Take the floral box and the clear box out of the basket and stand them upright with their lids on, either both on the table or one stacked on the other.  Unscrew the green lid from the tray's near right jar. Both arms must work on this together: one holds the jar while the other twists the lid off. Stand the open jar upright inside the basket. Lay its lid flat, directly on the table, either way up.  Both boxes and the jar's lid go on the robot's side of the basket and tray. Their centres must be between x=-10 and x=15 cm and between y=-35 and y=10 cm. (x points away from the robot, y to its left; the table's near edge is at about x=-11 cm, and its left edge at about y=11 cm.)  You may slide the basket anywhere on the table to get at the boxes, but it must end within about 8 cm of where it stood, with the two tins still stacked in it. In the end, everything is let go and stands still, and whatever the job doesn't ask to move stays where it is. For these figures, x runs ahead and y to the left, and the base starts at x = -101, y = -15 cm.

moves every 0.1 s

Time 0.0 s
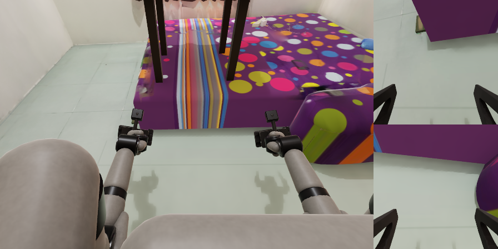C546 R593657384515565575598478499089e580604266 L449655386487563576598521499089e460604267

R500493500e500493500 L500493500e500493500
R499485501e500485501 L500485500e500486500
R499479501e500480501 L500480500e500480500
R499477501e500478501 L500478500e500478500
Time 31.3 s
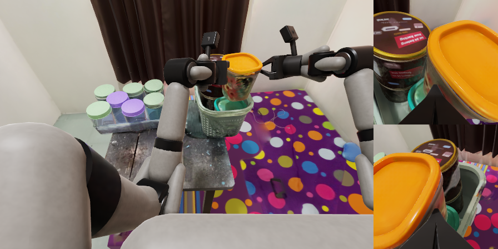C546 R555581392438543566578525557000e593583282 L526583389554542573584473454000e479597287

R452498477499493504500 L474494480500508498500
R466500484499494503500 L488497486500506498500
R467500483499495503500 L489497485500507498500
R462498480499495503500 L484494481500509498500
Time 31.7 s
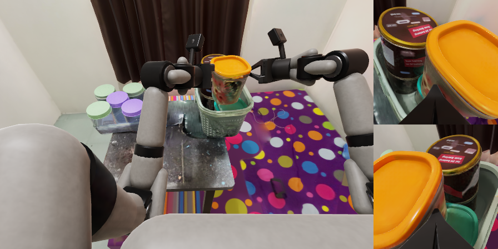C546 R545581387436544563576525560000e590587281 L516583384558542570581472449000e470599284

R452498475499493504500 L475495479500508499500
R467498482499495504500 L489497485500507499500
R468497483500495503500 L490496484500507498500e473498493
R462497480500495503500 L484494480500509497500e465496490
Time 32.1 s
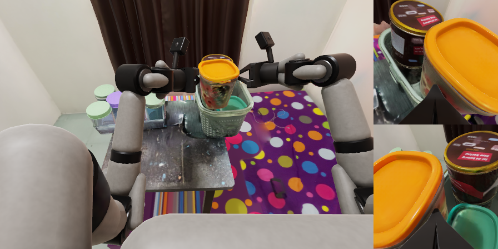C546 R535582382434543562575525562000e586591280 L506583379562543566578471445000e459600281

R452497474499493503500 L475493480501508499500
R467497482499494503500 L490494486501507499500
R469496482499495503500 L491494484501507499500
R463497479499495503500e492504498 L485493479501509497500
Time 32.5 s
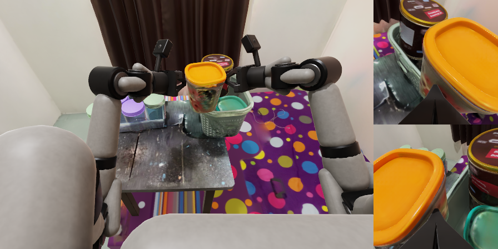C546 R524582377433544560573526563000e582594280 L495583374565543562575472441000e448599276

R454497474500493504500e491505498 L477494478501509498500e459488481
R469497482500494503500 L492495484500508498500e469488488
R469496482499494503500 L492496485500508499500
R461496479499494504500 L484496483500508498500
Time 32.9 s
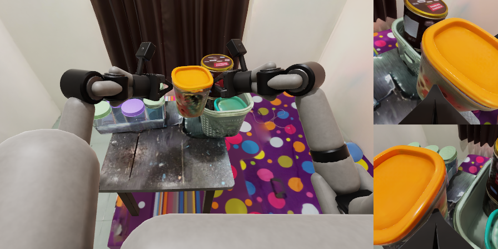C546 R514583372431544557571526566000e579595280 L485583370569543559572472436000e436595270

R453497474500493504500 L477497479500509498500
R469497482500495503500e494501499 L492497484500508498500e477487484
R470498484499495503500e495500501 L493499484500508498500e477486484
R463499482499495503500 L486501482500509498500
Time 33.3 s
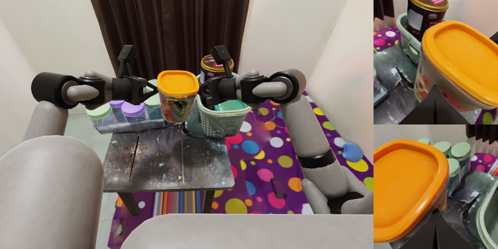C546 R503586367429545555569526568000e576597279 L475583366572542555568473432000e426590263

R454498477500494504500 L477502480500509498500
R469494485500495504500 L492503485498507498500
R469496486500496504500 L493505485498507497500
R463500485500496504500 L487505483499508497500
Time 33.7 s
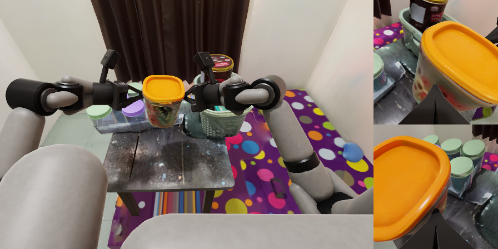C546 R493588363428545553568525569000e571598279 L464585362575542551564473428000e421587257

R454501480500495505500 L477508482499507498500
R469497485499496504500e478507495 L492505486499506498500
R469498486499496504500e476508495 L492506488499506498500
R462498485500496505500 L485507487499507498500e490488487
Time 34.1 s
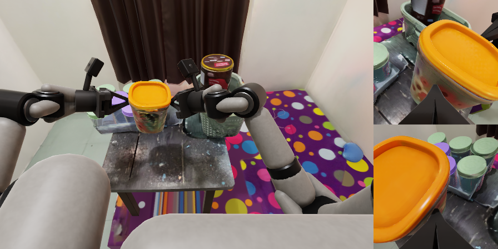C546 R483591360428545553567524570000e564600278 L454589358577541548561473426000e418585251

R453502480499495506500 L476511486499507499500e490487486
R468498485499496505500 L492506489499506498500
R469498487499496504500 L493505490499506498500
R462501486500496504500e473505492 L486507488500507498500
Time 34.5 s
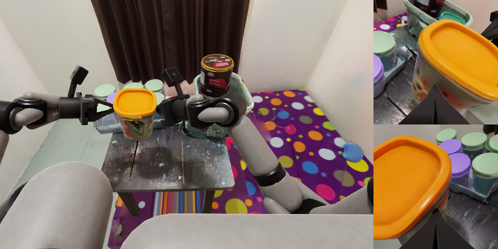C546 R473596357427545552566525571000e559602277 L444593356579542545558472424000e415582247

R454503483500495505500e468506490 L478510487500507499500
R468499485498496505500 L491506490499506499500
R468498485499495505500 L491506492499506499500
R462501485500496505500 L486508491500507498500
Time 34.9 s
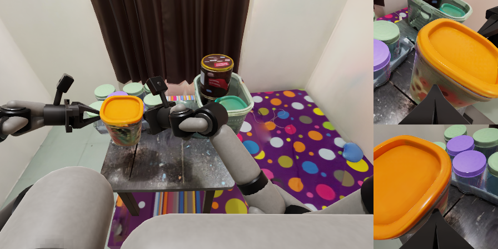C546 R462600354426544551565525572000e552603275 L434597353580542542555472421000e414580246

R456506483499495505500e475502492 L480514489500507498500
R471500487499496504500e479502491 L494509491499506498500
R476505488499496505500 L499515493499505498500
R475514489500497505500 L498523494500505498500
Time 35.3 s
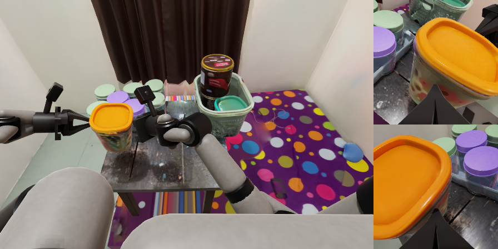C546 R454607353426544551564525572000e547604272 L426604351582542540553473420000e413579246

R471522486499496504500 L495529493499504499500
R478524487498496504500 L502531495499504498500
R485523490499496504500e496504489 L508530498500504498500e500499505
R488525491499497504500e498504488 L511532498500503497500e501500506
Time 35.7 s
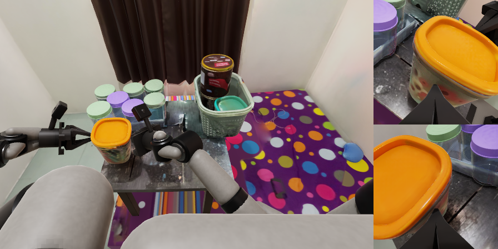C546 R451622351426545550564525573000e547606269 L423620349582543538552471420000e414580247

R488510491499497505500 L511516499501503498500
R488507492499497505500 L510513500501503498500
R488510494500497505500 L511516502502503498500
R488508492499497505500 L512514499500502497500
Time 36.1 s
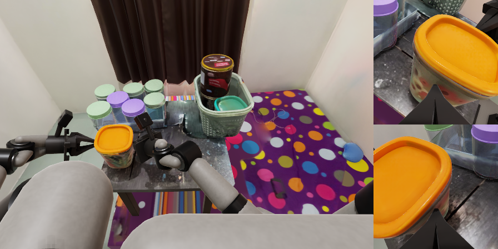C546 R451630351425545550564525573000e547606268 L422628349582544538552472419000e414581249

R490502491499497504500 L511507499500502497500
R491496493499497504500 L509503501501503497500
R492499493499497504500 L509506500501503497500
R493501494499498504500 L509506499501502498500e499496504
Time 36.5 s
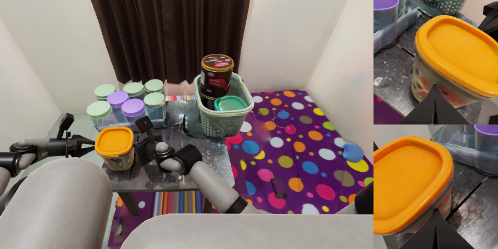C546 R451632351424543549562526574000e548607267 L422630350582542538552473419000e415581251

R500501494499498503500 L503504498500502498500e497493505
R505500493498498502500 L497502497499502498500
R508499495 L493497500
R507499498 L493495503
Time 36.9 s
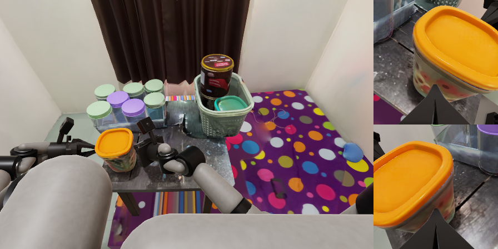C546 R452631349422541547560527575000e550607266 L421633349584542536549470418000e414580252

R507501498 L494494504
R508501499 L494496502
R509501500 L492498501e496491506
R510502500 L493497502e496490507
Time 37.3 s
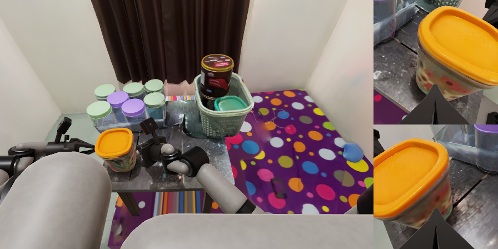C546 R454631348422541547560527576000e552607265 L419633348584541535549470418000e414579254

R509501500 L490495503
R508501500 L491492504
R504501500 L496494503
R502500500 L499496501
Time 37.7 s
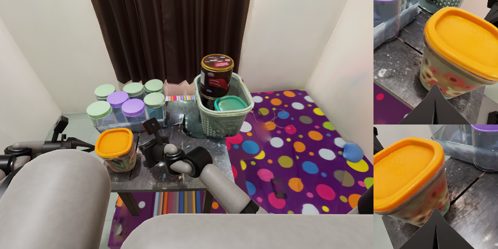C546 R456631348422542547560527575000e553608265 L417632349584541536549471418000e414578255

L499497501
L499497501
L499497501
L499497501
L499497501
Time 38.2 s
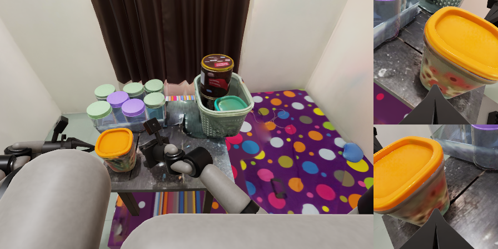C546 R456632348422542547560528575000e553608265 L417632349584541536549471418000e413577255

L499497501
L499497501
L500497501
L500497501
L500498500
L500498500
R503476500500499497500 L497473501501503503500
R505453500500499494500 L495449501502505506500
R507437505502499492500 L495436503504506509500
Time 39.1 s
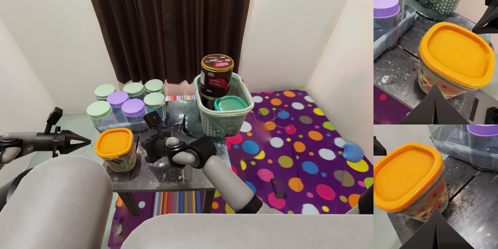C546 R459623348425548545561527574000e553607267 L416619350583544533547476415000e410573253

R506435505502498492500 L500439503504507510500
R515455511502502494514 L518467501501506508514
R524474517501506497509 L531488502499505506509e495486496
R530487520500508496507 L537495505500504504507e496489499
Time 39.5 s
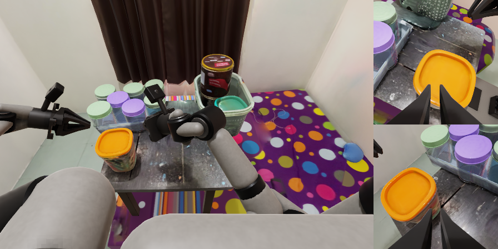C546 R466606352430553548566522572009e551604273 L423606351581552528541483410010e407565250

R518493511500505497500 L521495504500502503500
R518494511501504498508e497501498 L522495506501502503508
R526498516500506498508e499501498 L528496509502501504508
R531497521500508498505 L538496509502503505500
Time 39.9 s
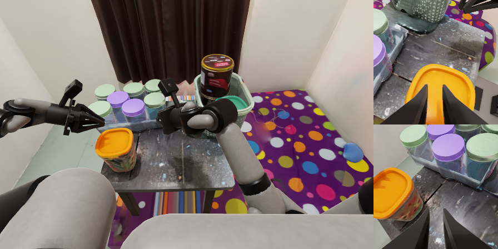C546 R476605358436556553572520566015e551605273 L435605354580555526539487409017e406563251

R519499512500505498500 L525497506501502503500
R520497513500505498510 L523498507501502504508
R527497517500507498510 L528498509501502505508
R532497520501509497506 L537496509502504505505
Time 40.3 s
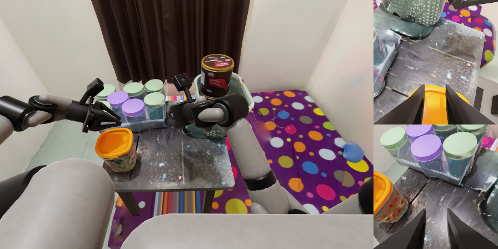C546 R486605364442557558578519559024e552605273 L447606356578558523536488407024e406560255

R521498512501505498500 L523493509503502504500
R522499514500505498509 L523492510503502504509
R528498518500507497509 L529496510502502505509
R530496520501507497506 L539495510502503504505
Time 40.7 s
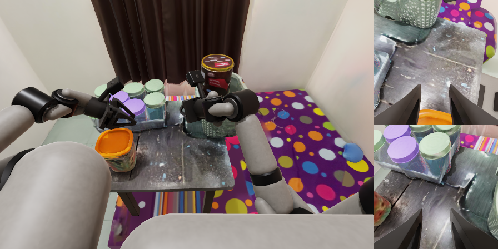C546 R497606370449559563584517552032e553604274 L458606358575562520533491406032e407560260

R520496513501505498500 L525491511504501503500
R521497514500505498510 L525491510504502503509
R526497517500506497509 L530496510503502504509
R531495521501507497505 L539495510502503503505
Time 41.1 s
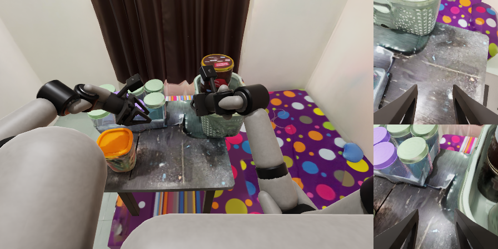C546 R507604376456560567588515544040e555604276 L469606361573565519530494405040e410562265

R519497513500504498500 L526491510503502502500
R521499513499504497500 L525491510504502503500
R527499517498505497500 L530495510503502505500
R533497521498506498500 L540495509503503504500
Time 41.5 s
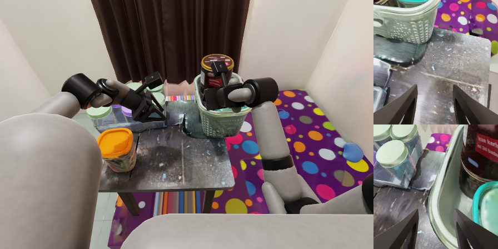C546 R518605382462562568592514537040e556602279 L481606363570569517526497403040e414565271

R521497514499504498500 L527492510503502502500
R520498513498504498500 L526491511503502502500
R526499516497504498500 L530496511503502504500
R532497520497505499500 L537496510502503504500
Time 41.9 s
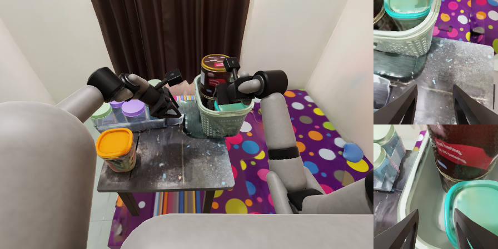C546 R528605388468566568594514531040e558599283 L493605366568571515521501402040e419567279

R519495514499503499500 L525494509502501503500
R519496513498503499500 L523493511503501503500
R526498516497504499500 L528497512503502504500
R533496520498506498500 L537497511503503504500
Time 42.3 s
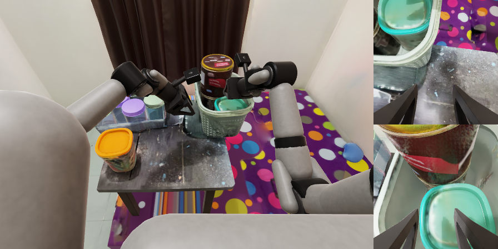C546 R539605394472569567596515524040e560595288 L504606369565575514517504402040e426568286

R520495514499503498500 L526493510503501503500
R520496514498503499500e512485512 L525492510503501503500
R527497517498504499500 L528497512502501504500
R534495519498506497500 L533497510502502503500
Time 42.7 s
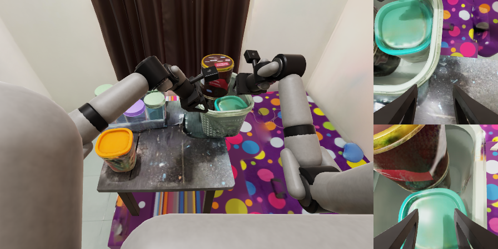C546 R548606399476572566597516518040e564590292 L516605372562577514514506401040e434567293

R524494515499504497500 L527493509503502502500
R516498512499504498500 L519498508503502503500
R515503510498505498500 L514504507502501504500
R513505508498505498500 L513505504501502504500
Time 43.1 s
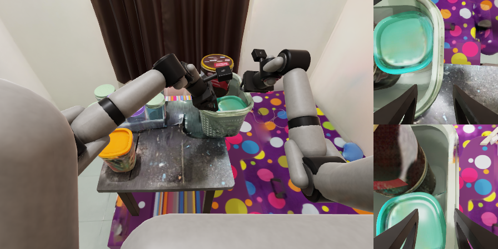C546 R555608402481575564598514512040e565587295 L523606374559580513510509401040e440567298

R509500508500503499500 L511502504502502503500
R507498508500503499500 L508500505
R508500507499503498500 L508501503501501501500
R506499506 L507502503501501502500
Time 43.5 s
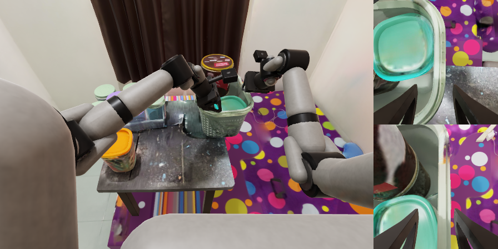C546 R558609404484576563599514509040e565585297 L526608375557581513508510401040e444566300

R507498506500502499500 L508501503
R508499506500503499500 L508500503502501501500
R506499505 L506500502
R501497504 L503499502
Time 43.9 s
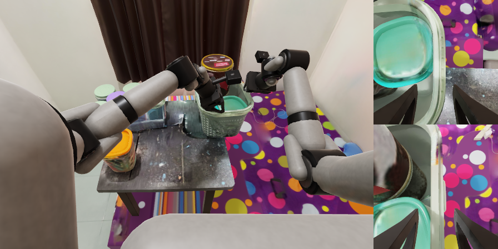C546 R560610405485577563599514506040e565584298 L529609375556582513507511401040e445566301

R501495503 L500498502
R501495503 L500498502
R502496503 L500497502
R502496503 L500497502
R502496503 L500498502
R502496502 L500498502
R502496502 L500498502
R501496502 L500498502
R501497502 L500498502
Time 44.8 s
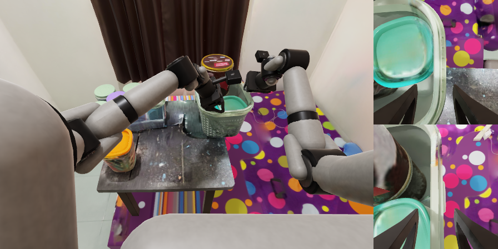C546 R560610405485576563599514506040e565584298 L529609375556582513507512401040e446566301

R501496502 L500498501
R501497502 L501498501
R501497502 L501498501
R501497502 L500498501
R501497501
R501497501
R500498501
R500498501 L500498501
R500497501
R500498501
R500498501
R500508500 L499510500500501501500
R499519499 L499521499
R499527497499501499500 L500528497
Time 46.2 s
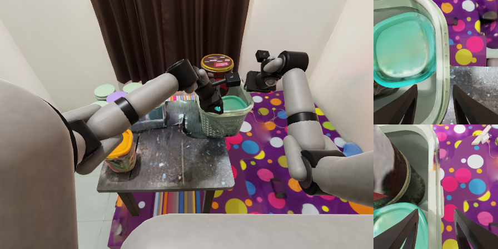C546 R560612406486575565599513506040e565585297 L528613376555582514506513401040e446567300

R498534494 L501530495
R498520496499501499460 L500518496499501500460
R497507498500500499460 L501506497500501500460
R497500500500500500475 L501499499500500500476
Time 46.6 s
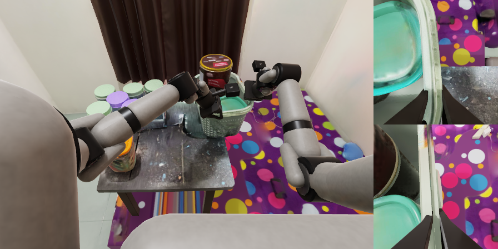C546 R559619405487576564599513505006e564587295 L529620374556582512504512401012e447570299

R501501499500500499494 L498499502500499500489
R501500499500500500494 L498499502500499500490
R500501499499500500494 L498499502500498500490
L497500502500498500490
R496500493 L493499495
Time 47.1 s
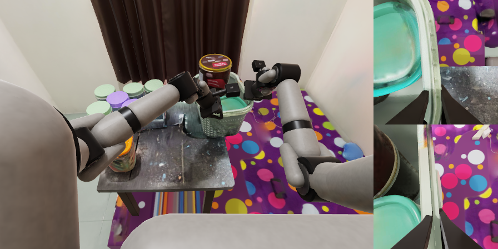C546 R559619405487576564599513505007e563588295 L529620374555582512503512401011e446570299

R493501486 L489499489
R491501483 L486498487
R489502482 L485500486
R489502482 L485500486
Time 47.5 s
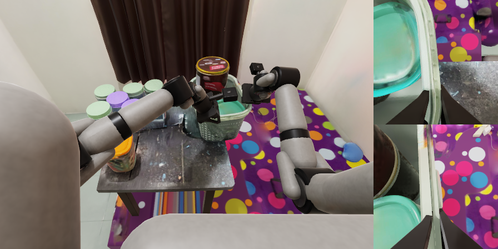C546 R558618398488576564599512505007e564591289 L528619366556582512503512401010e443570294

R489503483 L485500486
R489503483 L485500486
R490503482 L486501486
R494503488 L490500493
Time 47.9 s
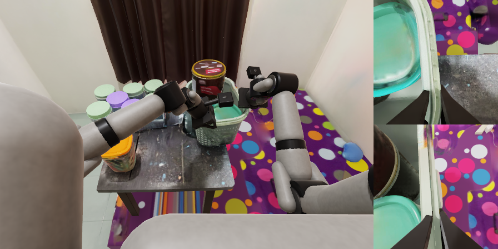C546 R554618392488576564599512505007e561596285 L524619360556582512503512401010e438570291

R498502495 L494500499
R499502498500500500518 L495500501500498500525
R499502498500500500518 L496500502500498500525
R499502497499500500515 L496499501499498500519
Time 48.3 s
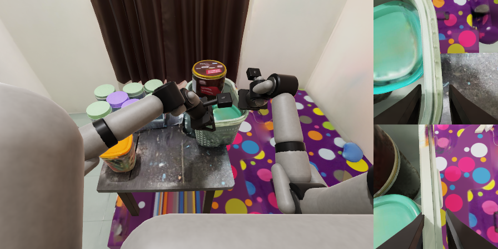C546 R554619391488576564599512504022e561596285 L524619361555582513504513401032e437570290

L498498500
L499498500
R498499499
R498499499
R499500501493498500500 L499484500495498505500
